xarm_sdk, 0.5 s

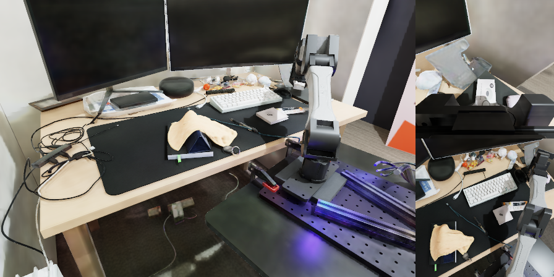R 349 -573 48, 31 -75 -59, -93 -38 0, 45. Camera -163 550 410, 62 -60 -50, -69 -72 1
arm.set_servo_cartesian([349.5, -572.6, 47.8, -179.5, -53.9, -68.3])
arm.set_gripper_position(516)

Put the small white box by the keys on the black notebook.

arm.set_servo_cartesian([341.8, -576.5, 26.3, -180.2, -52.8, -68.3])
arm.set_gripper_position(649)
